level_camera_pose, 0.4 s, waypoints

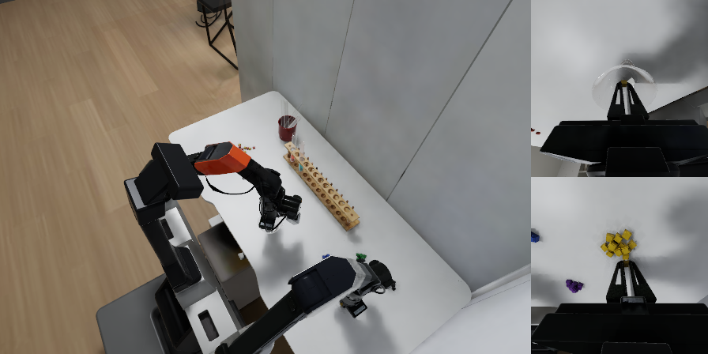R 237 1012 225, 0 100 0, 54 0 -84, 7. L 8 1005 492, 0 100 0, -23 0 -97, 7. Camera 1025, 0 82 57, 100 1 0
R559753306500600500554500416007 L502751373500600500477500403007

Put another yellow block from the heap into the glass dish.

R559753306500600500554500416022 L502751373500600500477500403022
